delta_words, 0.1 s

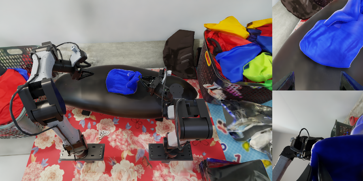R 25 642 484, -82 -13 56, -4 98 17, 9. L -229 635 533, 78 55 32, 38 0 -93, 55. Camera 1046, 0 84 54, 100 0 0

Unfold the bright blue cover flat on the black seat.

R right 4 down 11 near 2 tipnear 1 ccw 1 tipright 2 close 9 L right 17 near 3 tipaway 1 cw 4 tipright 4 close 1
